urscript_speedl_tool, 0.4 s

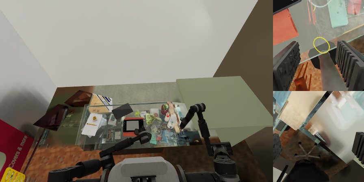R 425 1172 547, 0 100 0, 71 0 70, 80. L 44 1206 452, 9 98 19, 93 -1 -36, 40. Camera 1268, -1 77 64, 100 2 0

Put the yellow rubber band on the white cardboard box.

speedl(in_tool([0.000, 0.000, 0.000, 0.00, 0.00, 0.00]), a=5) # right
rq_move(0) # right
speedl(in_tool([-0.004, 0.008, -0.001, 0.00, 0.00, 0.01]), a=5) # left
rq_move(128) # left
